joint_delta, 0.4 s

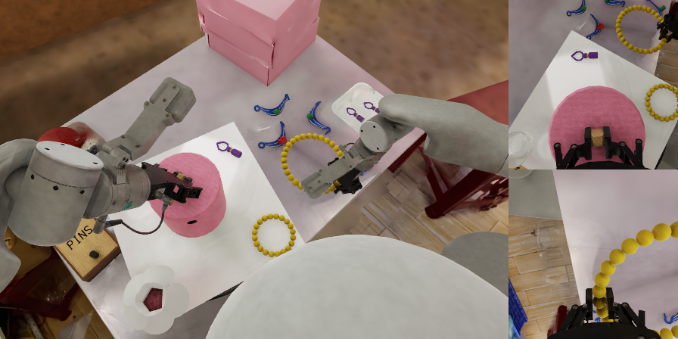R joints 50 84 -67 -124 4 29 68, 290 -281 131, 4 15 -99, 99 14 6, 16. L joints -135 46 115 -118 -130 54 9, 362 43 369, 26 -42 -87, -84 -54 1, 14. Camera 108 37 897, 37 -19 -91, -47 -89 0

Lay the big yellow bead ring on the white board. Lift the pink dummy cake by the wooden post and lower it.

R533561542477594464502484 L524464493592703509271486
